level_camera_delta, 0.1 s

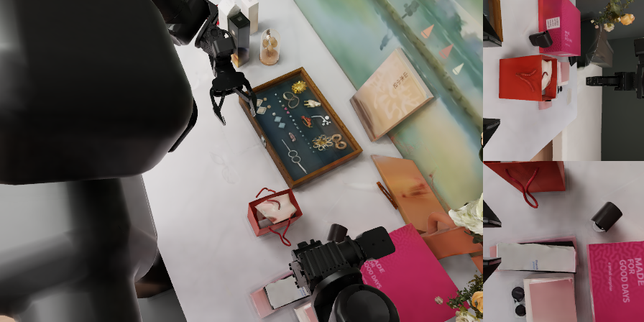R 133 714 42, -1 100 0, 33 1 -94, 32. L -6 718 411, 31 34 -89, -94 -1 -33, 74. Camera 936, 0 93 38, 100 0 0

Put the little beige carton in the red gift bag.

R517501450499501499501 L500500500500500500502
